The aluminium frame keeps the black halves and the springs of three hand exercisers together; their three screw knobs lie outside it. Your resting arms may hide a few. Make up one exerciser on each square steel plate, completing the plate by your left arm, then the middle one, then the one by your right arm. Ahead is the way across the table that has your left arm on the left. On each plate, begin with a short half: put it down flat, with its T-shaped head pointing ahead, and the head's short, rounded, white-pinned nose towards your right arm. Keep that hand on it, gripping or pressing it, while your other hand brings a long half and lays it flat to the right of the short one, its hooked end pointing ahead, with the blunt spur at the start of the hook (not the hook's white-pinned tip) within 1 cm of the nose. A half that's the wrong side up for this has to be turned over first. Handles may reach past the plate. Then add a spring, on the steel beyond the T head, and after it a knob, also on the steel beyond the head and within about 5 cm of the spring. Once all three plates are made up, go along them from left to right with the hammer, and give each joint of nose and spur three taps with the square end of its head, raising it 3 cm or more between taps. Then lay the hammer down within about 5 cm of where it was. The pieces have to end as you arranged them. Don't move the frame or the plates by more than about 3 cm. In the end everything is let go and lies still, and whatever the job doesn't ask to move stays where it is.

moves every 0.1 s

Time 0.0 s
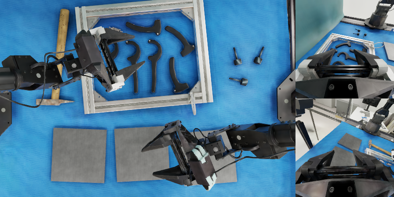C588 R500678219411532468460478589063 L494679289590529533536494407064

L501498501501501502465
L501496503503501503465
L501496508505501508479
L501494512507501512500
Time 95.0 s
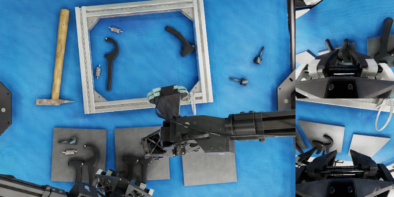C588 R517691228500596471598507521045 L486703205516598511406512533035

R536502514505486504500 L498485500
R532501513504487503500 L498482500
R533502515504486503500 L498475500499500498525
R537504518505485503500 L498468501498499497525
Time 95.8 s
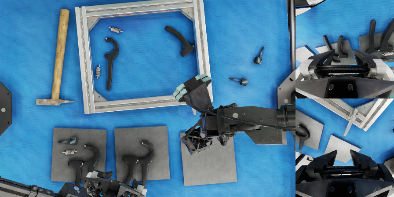C588 R539690238501598480583511555045 L480697206513599510404510525059

R530504523504487501500 L496487515497487498500
R533505525504485501500 L494488522496484499500
R530505523504487501500 L496488522496485498500
R530505525504487500500 L496489524496485498500
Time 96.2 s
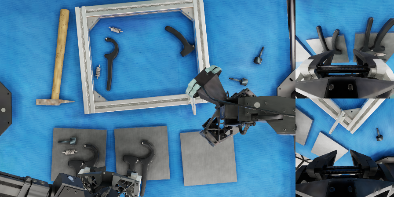C588 R548690246501599485571510570045 L476696211509599510401509508059

R531506527505485500500 L494489524496484498500
R528506525504488499500 L495490522497486499500
R528505526504488499500 L495490524497485499500
R530505529504485499500 L494491526497483499500
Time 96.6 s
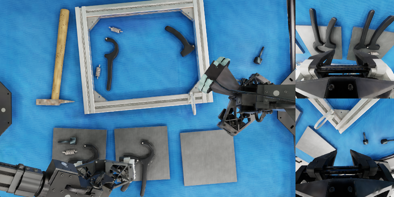C588 R557690254501599490556508582045 L472696218506599508401507489059

R526505526503487499500 L496491524497485498500
R526507527504487498500 L496492526497484499500
R528508530504484498500 L496491528497482499500
R524508524503488498500 L497491523498486499500
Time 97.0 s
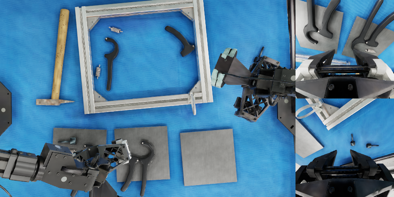C588 R565691264501600495539504592045 L469696226503600507405505469059

R521517521502489497500 L497492526498484499500
R520527518502487496500 L495492530498481500500
R516527513502491496500 L495492536498478500500
R512523507501496497500 L495493539498477501500
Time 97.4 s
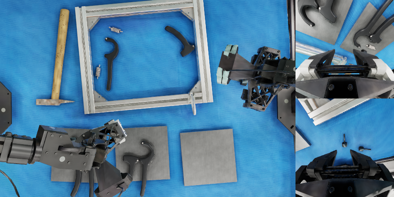C588 R569697270503600499527501596045 L467696235499600505415501448059

R504518503500498499500 L496493538499477501500
R500516503500499501500 L496493538499477501500
R501512502 L499495537499477501500
R504509500 L501497538500477501500
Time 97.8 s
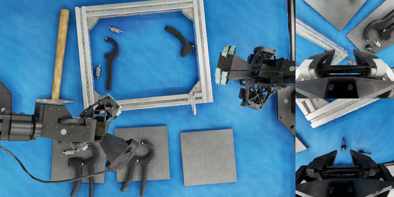C588 R568700271500600500525500597045 L465695247494600503433498426059

R505507500499501497500 L502496539501477502500
R506506499499501497500 L502496539501478502500
R506506499499501497500 L504496539501478502500
R504504500 L506495539501477502500
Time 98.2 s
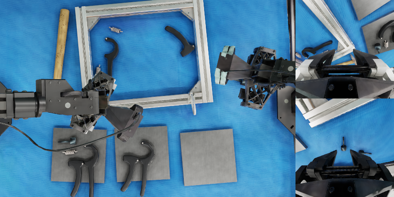C588 R568701271501600499525500597045 L464696258488599501456496410059

R503503500 L507495540502477502500
R502502500 L508495540502477502500
L509495539503478502500
L510494536503480501500
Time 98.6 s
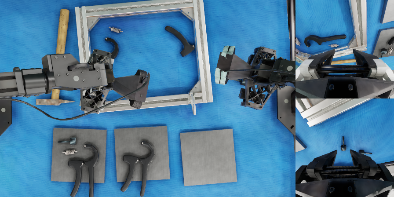C588 R569701271502600499525501597045 L465696270484599499483496401059

L508494527503486501500
L507497523503487501500
L507498521503487501500
L506498518502490500500
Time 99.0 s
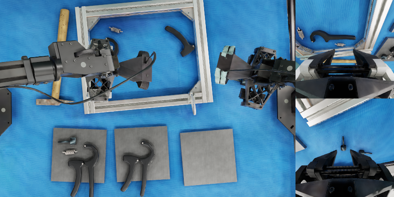C588 R569701271502600499525501597045 L466696276480598498500498400059

L505498514502494499500
L505500510502497498500
L504502508
L503503508
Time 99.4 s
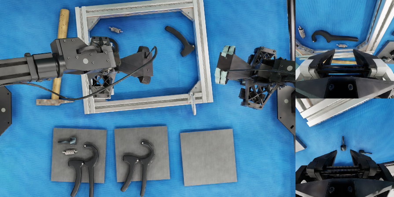C588 R569701271502600499525501597045 L467698277480598498504498400059

L501504508
L498505507501499500500
L497504506
L498501507
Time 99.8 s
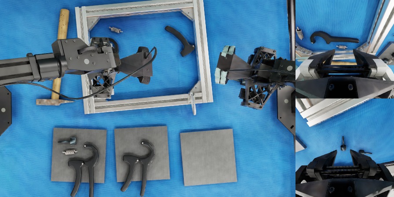C588 R569701271502600499525501597045 L467700277480598498504498400059

L500499507
L500498507
L501497507
L500497507
L500497507
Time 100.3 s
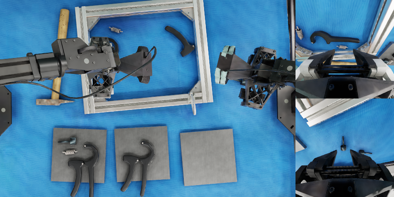C588 R569701271502600499525501597045 L466700277480598498504499400059

L501497505
L501497503
L501498502
L502498501
L502498501
L501498500
L501498500
L501498500
L501498500
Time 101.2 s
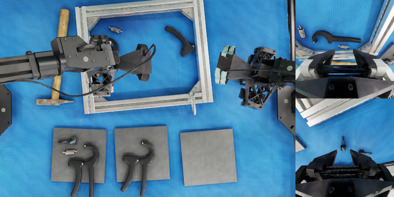C588 R569701271502600499525501597045 L466700279480598498505499400059

hold
hold
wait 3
L499506500500502500500
L499510500
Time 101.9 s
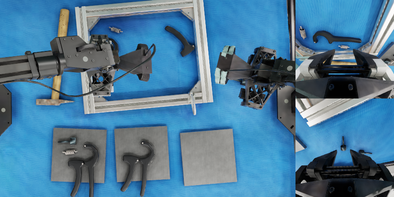C588 R569701271502600499525501597045 L467700279481598499504500400059

L497512500500503500500
L495514499499503501500
L494515498499503502500
L493516498499502503500
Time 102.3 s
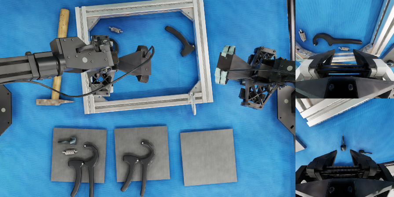C588 R569701271502600499525501597045 L467702279483599500501500400059

L493516499499502503500
L493515498499502503500
L494512499
L494510498
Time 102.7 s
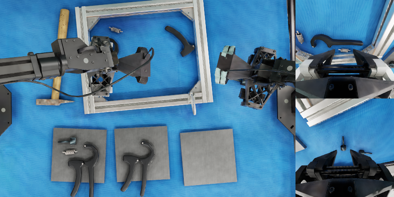C588 R569701271502600499525501597045 L466704279483598500500500400059

L495509499
L495508498
L495508498
L495507498
L496505499
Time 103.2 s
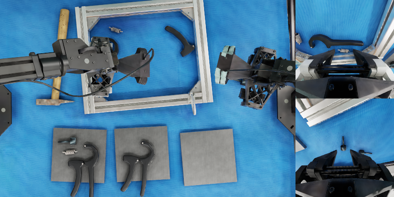C588 R569701271502600499525501597045 L465705279481598499499499400059

L497504499
L499502499
hold
hold
hold
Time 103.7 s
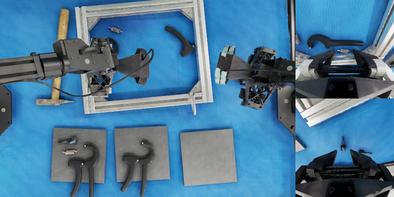C588 R569701271502600499525501597045 L465706279480598499499499400059

L500500500501500500460
L500500500501500500460
L500500500500500500460
L500500500500499500474
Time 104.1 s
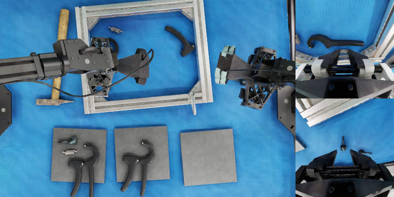C588 R569701271502600499525501597045 L465706279480598500499499400024

L500500500500500500477
L500500499500500500477
L500500500500500500477
L504490501500500498490
L508481502500500497490
L510468502501500497490
L512457501501500496490
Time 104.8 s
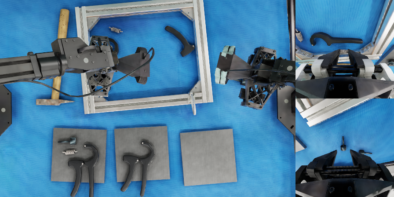C588 R569701271502600499525501597045 L465701279480598499500499400024

L511461497502495496490
L511468493502491495490
L510481483503485495490
L511489476503481495490
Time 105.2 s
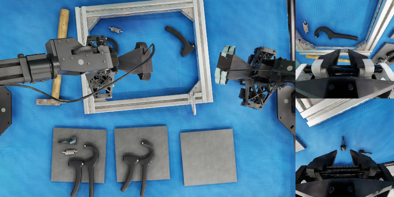C588 R569701271502600499525501597045 L467694276483598499515502401024

L513493470503480495490
L513494468503480495490
L515493468503480494490
L517491468503480493490
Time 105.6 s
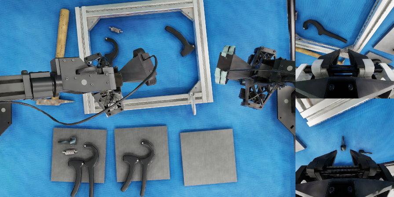C588 R569701271502600499525501597045 L471694265486599500542505409024

L516494467503479494490
L515497467503479495490
L516496467502479495490
L516496468502480495490
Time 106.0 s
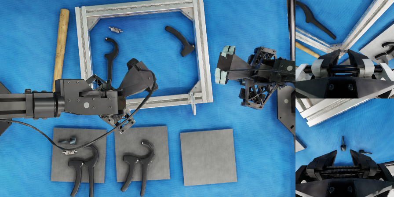C588 R569701271502600499525501597045 L475694254490599500566507425024

L516497467501479495490
L516497466501480495490
L516497466501479495490
L516496467501479495490
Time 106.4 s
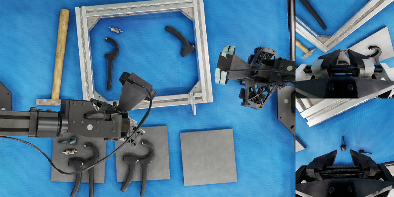C588 R569701271502600499525501597045 L479694244494600500585505447024

L516496467501480495490
L516496467501480495490
L515496467500479495490
L515496467500479495490
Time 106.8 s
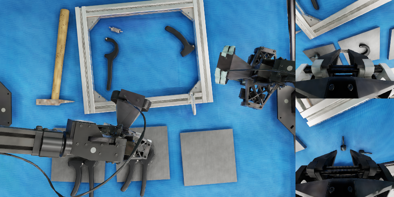C588 R569701271502600499525501597045 L483694233498600501597502474024

L513501473500481495490
L512506478500484496490
L507510487500490497490
L504512493500495499490
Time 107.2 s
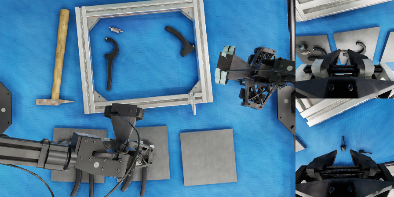C588 R569701271502600499525501597045 L485696227500600501600500492024

R500505500 L502509498
R500509500 L500507499
R500511500 L500504499
R500510500 L500503499
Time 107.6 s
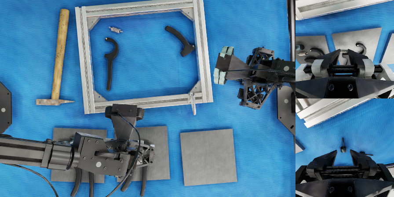C588 R569704271502600499525501597045 L486699226501600501600499494024

R500509500 L499503499
R500509500 L499503499
R500509500 L499504499
R500507500 L500503499
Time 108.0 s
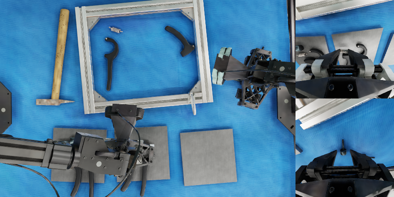C588 R569707271502600499525501597045 L486700227501600501600499494024

R501504499
R501501499
hold
hold
L497508500501500501490
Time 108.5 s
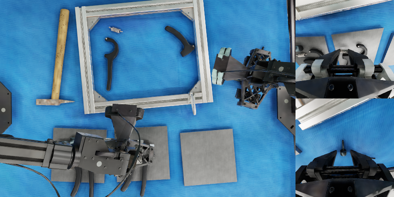C588 R569708271502600499525501597045 L485701227500600501600500494024

L494515502501500503490
R500500500500500500460 L494514502
R500500500500500500460 L497509501
R501500500500500500470 L499506501
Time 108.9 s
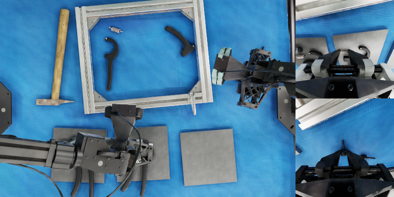C588 R569708271502600499525501597017 L484703227499600501600501494024

R500500500500500500484 L499506501
R500500500500500500484 L498506501500500501531
R500500500500500500484 L498506501500500501531
L499505501500500501525
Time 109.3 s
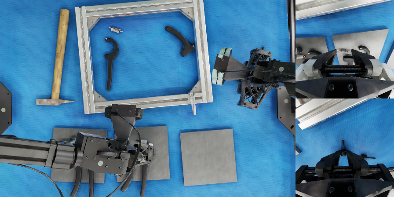C588 R569708271502600499525501597017 L485703226499600501600501494050

L500500500500500500506
hold
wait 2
R497492501501500501490 L502494500
R493484503501500503490 L504487499500500499500
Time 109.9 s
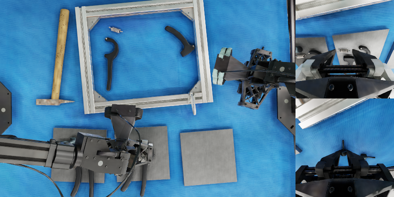C588 R569707271502600499525500597017 L484703227498600501600502494053

R493471502 L503472499500501498488
R493462502 L504457499499503497487
R492459494 L498448499499509494493
R491461487500499502490 L492446500500514491500
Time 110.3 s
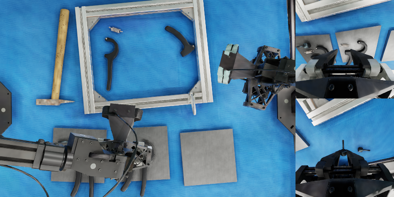C588 R569695270501600499526500597017 L483692227501600501599499488042

R486473475500497501490 L487449501501516490500
R483485466500496500490 L483454501501517490500
R483493468500496500490 L486463502501514492500
R479495469500496501490 L487468502501513492500
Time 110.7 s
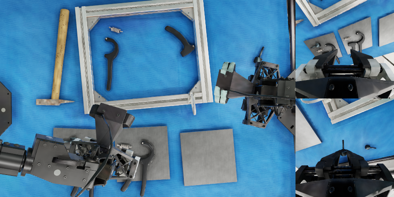C588 R565691260502600499523500597017 L478678227511599501595490470042

R474496469 L486469503502513492500
R470496466500497502490 L485467502502514492500
R477496476500498502490 L490478501502509495500
R474496479500498502490 L490485501502509495500
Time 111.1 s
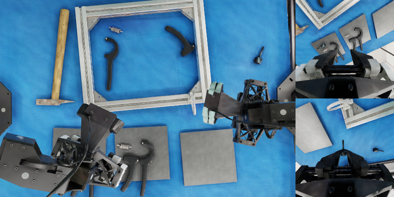C588 R559691250503600500521500598017 L473669227518598501589484458042

R467496478500498502490 L488488502503511494500
R462496472500497502490 L486486502503514492500
R459495473500497503490 L486490502503514491500
R457494477499497503490 L486495502504514492500
